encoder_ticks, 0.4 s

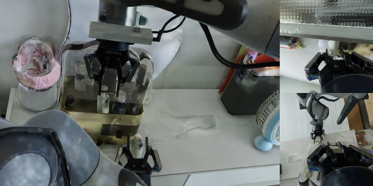R joints 136 -53 -95 -91 -35 81 53, 518 -124 266, -39 4 -92, 14 99 -1, 41. L joints -35 64 -31 -106 151 73 -152, 497 -232 80, 97 -15 21, 16 99 -6, 52. Camera -3 -3 751, 70 -28 -66, -20 -96 19
3601,1450,966,1011,1647,2965,2653,41,1655,2771,1698,844,3766,2881,320,52

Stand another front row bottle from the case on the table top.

3598,1450,969,1012,1644,2969,2649,0,1678,2689,1654,734,3730,2845,324,52
